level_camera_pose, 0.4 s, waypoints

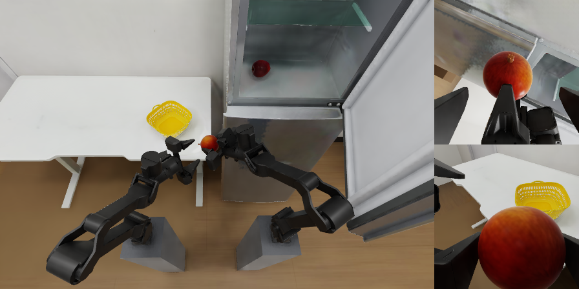R -10 712 461, -78 40 48, 57 11 82, 66. L -63 701 420, 71 16 69, -18 -90 41, 86. Camera 964, 2 84 54, 100 -3 0
R498678365422540548557511582066 L484675355571516569482410541086

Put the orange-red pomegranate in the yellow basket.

R498678365422540548557511582059 L496679365576517562485411542086
